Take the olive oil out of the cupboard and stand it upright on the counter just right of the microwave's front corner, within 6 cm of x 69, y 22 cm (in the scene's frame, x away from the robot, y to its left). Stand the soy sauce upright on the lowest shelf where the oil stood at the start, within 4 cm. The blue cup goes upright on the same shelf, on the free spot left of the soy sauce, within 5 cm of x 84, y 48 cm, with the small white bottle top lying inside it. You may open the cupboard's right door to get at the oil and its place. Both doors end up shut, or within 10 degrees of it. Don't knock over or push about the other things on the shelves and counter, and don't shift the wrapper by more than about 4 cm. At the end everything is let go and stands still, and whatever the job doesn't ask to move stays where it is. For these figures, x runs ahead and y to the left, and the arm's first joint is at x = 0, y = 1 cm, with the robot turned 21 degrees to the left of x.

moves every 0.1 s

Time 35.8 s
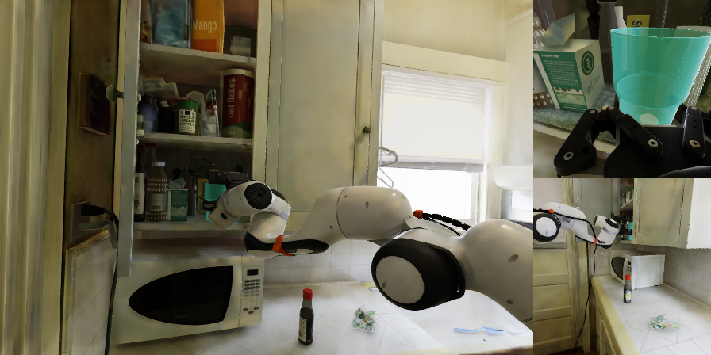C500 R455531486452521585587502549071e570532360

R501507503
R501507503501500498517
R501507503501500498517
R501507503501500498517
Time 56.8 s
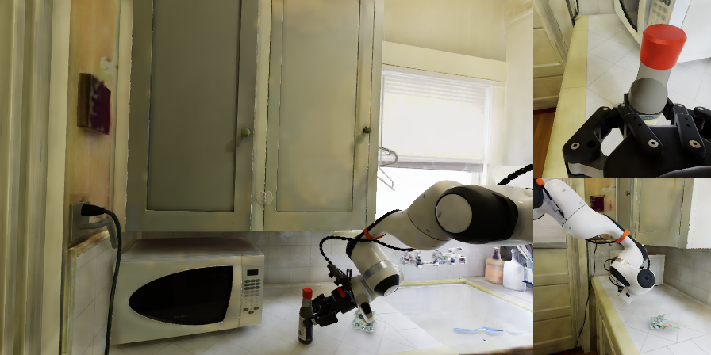C500 R536615460412548496496500600048e608512368

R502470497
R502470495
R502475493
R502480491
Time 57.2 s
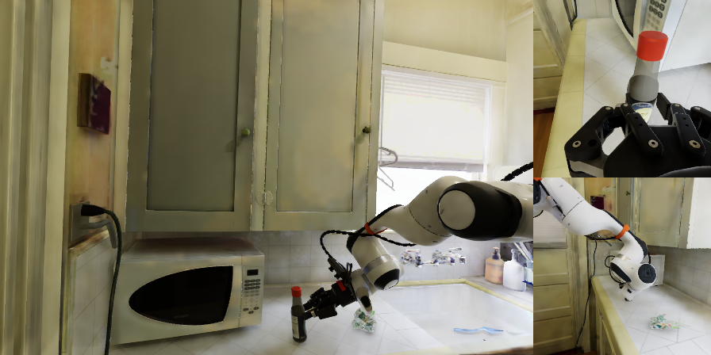C500 R536610462412548498496498600039e609510367

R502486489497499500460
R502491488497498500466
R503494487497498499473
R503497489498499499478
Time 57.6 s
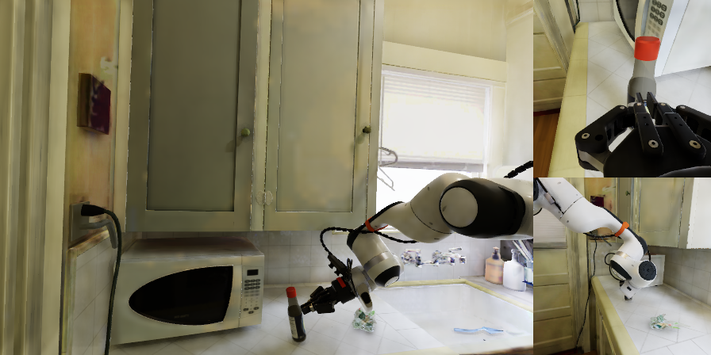C500 R536608460412547496495500600009e609508366

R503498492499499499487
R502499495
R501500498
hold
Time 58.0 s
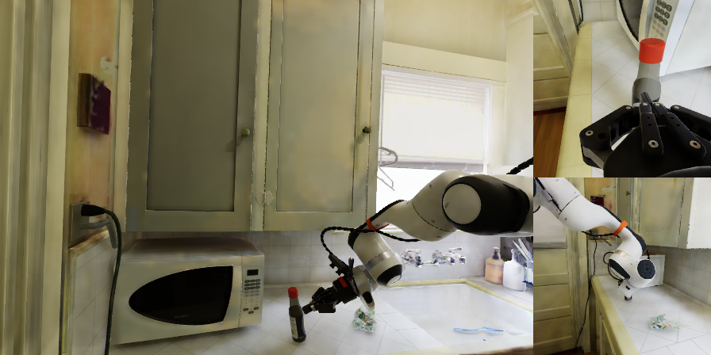C500 R537607458412548495495500600001e609507364

hold
R500500502
R500500502
R499500502
R499500502
R499500502
R499500502
R499500502
R499500502500500500540
R499500502500500500540
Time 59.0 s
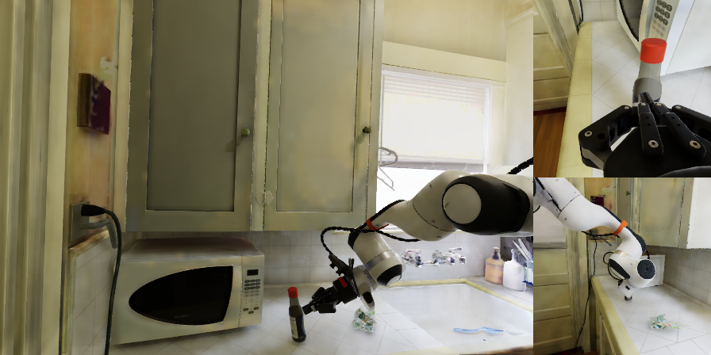C500 R537607458412548495495501600009e609507364

R499500502500500500540
R499500502500500500540
R499501502500500500540
R500501501500500500540
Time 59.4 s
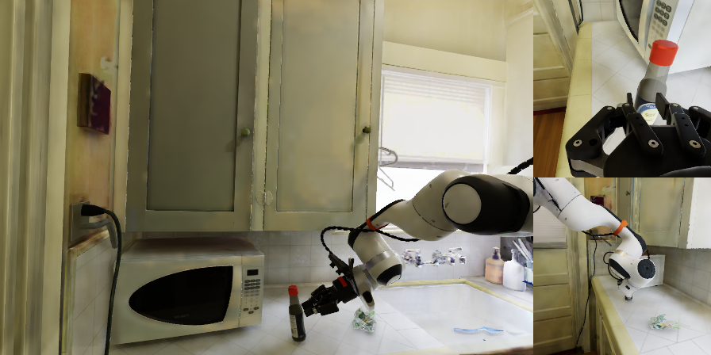C500 R537607459412548495494500600043e609507364

R500502501500500500533
R500502501500500500525
R500502501500500500516
R500502501500500500507
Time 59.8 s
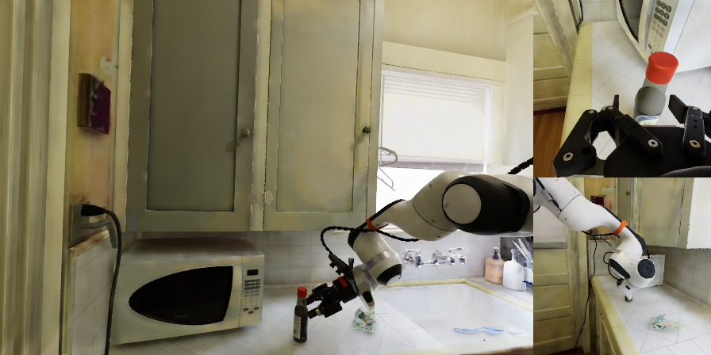C500 R537607459413548495494500600073e609507364

hold
hold
hold
hold
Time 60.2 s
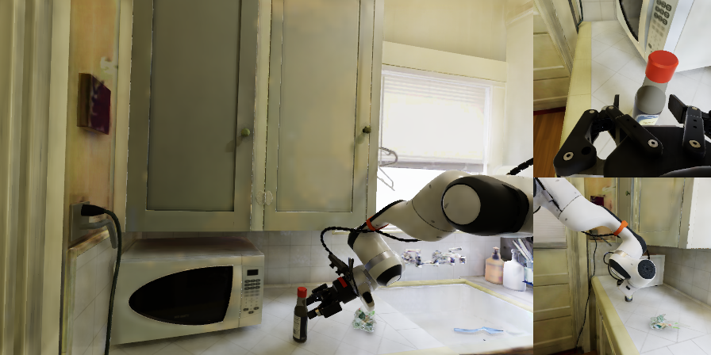C500 R537607459413548495494500600072e609507365

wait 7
R499506503500501500500
R499512506500502500500
R497517508500503500500
R494519510500504500500
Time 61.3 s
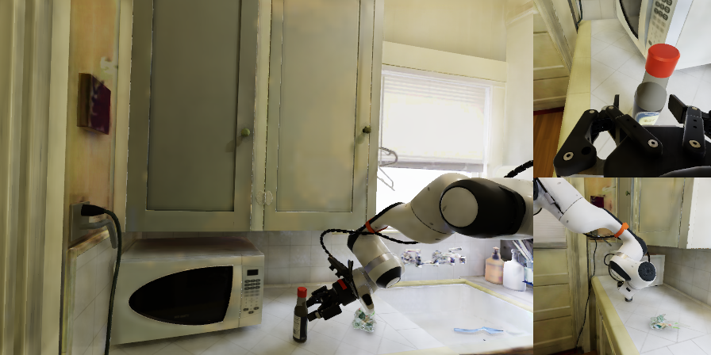C500 R537610459413548495495501600072e609509366

R489518510501504500500
R483515510501504501500
R482510509502503501500
R483508508502503501500
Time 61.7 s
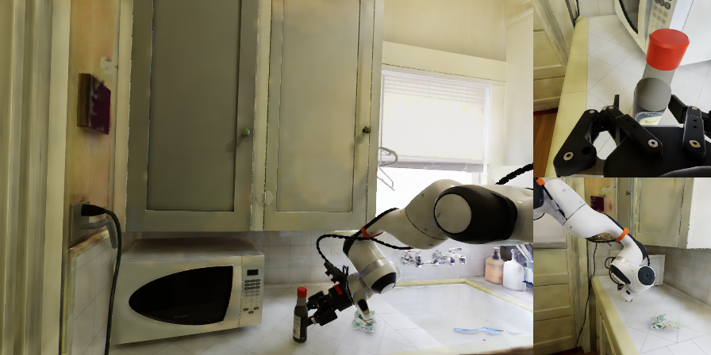C500 R533614460413549495495502600072e607512368

R489504508502503501500
R493502508502503501500
R497500507502503501500
R498500507502503501500
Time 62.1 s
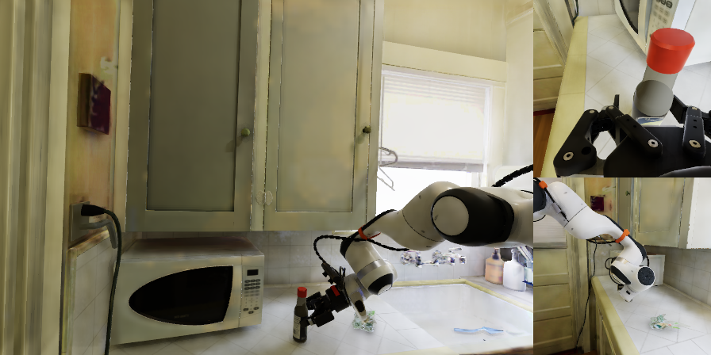C500 R531615460413549495495502600072e606513368

R498500506502503501460
R498500506501503501460
R498501505501503501460
R498501503501502500460
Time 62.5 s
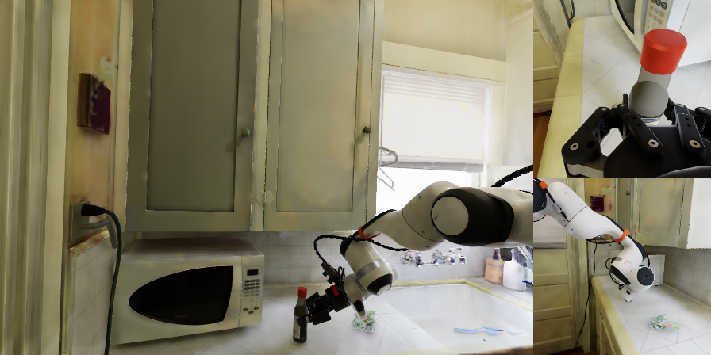C500 R531615461412548497497501600049e606513368

R499501501501501500460
R500501500501500500460
R501493499501500500460
R501486499501500500460
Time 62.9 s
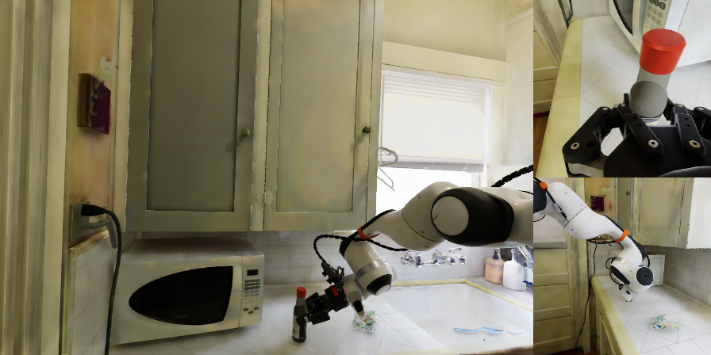C500 R531615462412548498498501600048e606513368

R502479499
R502472499
R502469498
R502470497
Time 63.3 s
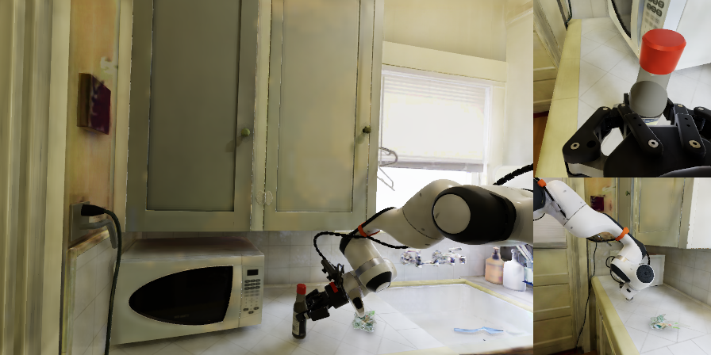C500 R530612463412548499498499600048e606512368

R503475495
R503481494
R504485492
R504487492
